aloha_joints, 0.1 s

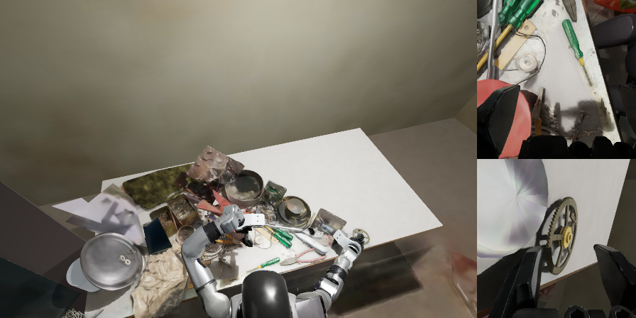R joints -28 -32 -37 45 -73 7 20, 303 -484 29, 58 -63 -52, 35 -38 86, 42. L joints -109 50 -73 3 -50 57 -72, 263 20 205, -15 -42 -90, -99 9 12, 81. Camera -84 57 1112, 63 1 -78, -1 -100 -2
[-1.904, 0.876, -1.273, 0.048, -0.877, 0.993, -1.262, 0.99, -0.491, -0.554, -0.641, 0.789, -1.271, 0.117, 0.354, 0.51]

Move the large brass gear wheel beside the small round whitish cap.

[-1.904, 0.876, -1.273, 0.048, -0.877, 0.993, -1.262, 1.00, -0.464, -0.534, -0.645, 0.723, -1.269, 0.129, 0.367, 0.52]
